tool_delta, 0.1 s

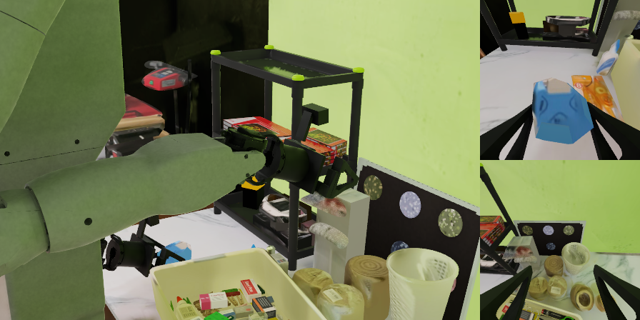R 165 380 1000, 78 35 52, 55 2 -83, 89. L -159 691 1270, 76 35 55, 59 -2 -81, 72. Camera 743, 0 34 94, 100 0 0

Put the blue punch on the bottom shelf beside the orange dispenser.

L533497486500500501489
